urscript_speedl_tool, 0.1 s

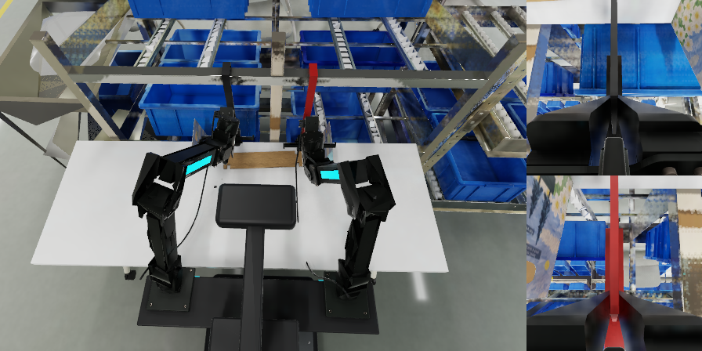R 142 849 605, 2 46 89, -100 0 2, 5. L -127 846 613, 2 66 75, -100 0 3, 5. Camera 1004, -1 89 46, 100 1 0

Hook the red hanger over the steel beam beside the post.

speedl(in_tool([0.024, 0.003, 0.014, -0.01, -0.08, 0.01]), a=5) # right
rq_move(255) # right
speedl(in_tool([0.024, 0.005, 0.018, 0.00, 0.00, 0.00]), a=5) # left
rq_move(255) # left
